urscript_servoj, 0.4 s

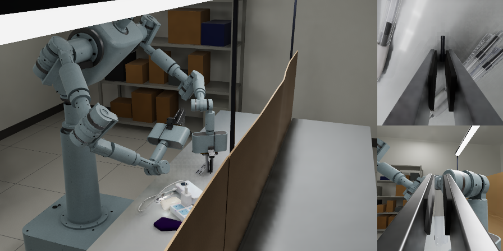R joints 5 56 -7 -79 32 -67 24, 388 -81 300, 8 88 47, 99 -10 1, 9. L joints -14 101 -5 -56 -58 82 -8, 485 16 12, 0 0 -100, -86 -51 -1, 9. Camera 1001 -1676 867, -32 88 -34, 94 34 0
servoj([0.0924, 0.9733, -0.1308, -1.3827, 0.5568, -1.1624, 0.4151]) # right
rq_move(228) # right
servoj([-0.2513, 1.7542, -0.0880, -0.9861, -1.0081, 1.4309, -0.1464]) # left
rq_move(228) # left

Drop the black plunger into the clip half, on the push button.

rq_move(245) # right
servoj([-0.2498, 1.7464, -0.0880, -0.9974, -1.0062, 1.4339, -0.1475]) # left
rq_move(255) # left
